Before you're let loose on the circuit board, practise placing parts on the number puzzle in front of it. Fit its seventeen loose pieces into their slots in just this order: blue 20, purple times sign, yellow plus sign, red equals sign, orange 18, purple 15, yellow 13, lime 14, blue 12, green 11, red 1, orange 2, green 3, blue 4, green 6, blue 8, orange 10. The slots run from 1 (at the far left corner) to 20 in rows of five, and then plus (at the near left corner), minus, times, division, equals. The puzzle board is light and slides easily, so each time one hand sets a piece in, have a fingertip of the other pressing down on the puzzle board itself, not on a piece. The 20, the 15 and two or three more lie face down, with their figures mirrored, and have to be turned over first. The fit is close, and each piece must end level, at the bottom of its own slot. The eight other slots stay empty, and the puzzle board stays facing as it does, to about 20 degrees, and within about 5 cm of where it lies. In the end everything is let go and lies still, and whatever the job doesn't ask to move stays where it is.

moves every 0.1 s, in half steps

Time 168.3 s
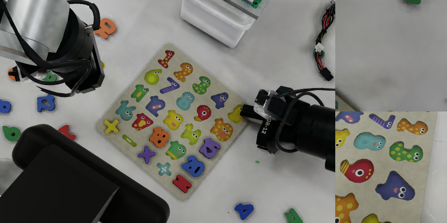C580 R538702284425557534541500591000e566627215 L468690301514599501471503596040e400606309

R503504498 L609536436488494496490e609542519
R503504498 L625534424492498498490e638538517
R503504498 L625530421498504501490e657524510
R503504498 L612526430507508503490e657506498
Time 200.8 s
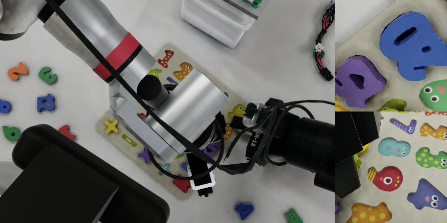C580 R533702278425557534541500591000e567629206 L513702274513599505404514476039e457612303

R502506496 L496508498
R502506496 L497508499
R502506496 L494508499
R502506496 L492504495
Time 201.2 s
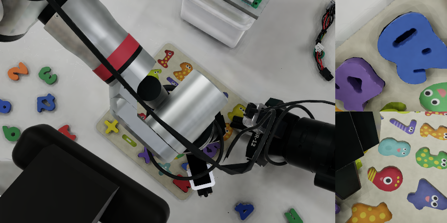C580 R533702278425557534541500591000e567629206 L513703274513599505404514476039e457612303

R502506496 L491504496
R502506496 L491504496
R502506496 L492504498498500504490
R502506496 L494502499497500507490
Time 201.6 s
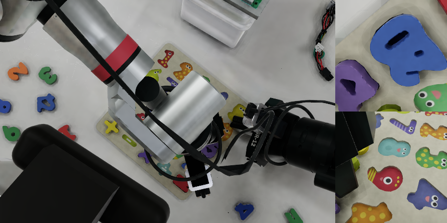C580 R533702278425557534541500591000e567629206 L512703273512599505404513477039e457612303

R502506496 L496502498495498508490
R502506496 L499502498495498508490
R502506496 L499502498496500509490
R502506496 L499502498496500509490
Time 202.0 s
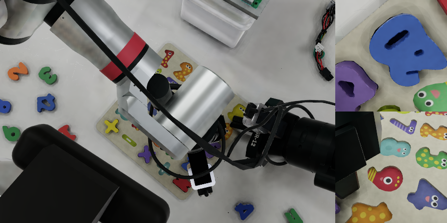C580 R533702278425557534541500591000e567629206 L512703273507600503403507477039e459612302

R502506496 L499502498495498508490
R502506496 L499502498497498507490
R502506496 L496502498498500508490
R502506496 L496502498496500509490
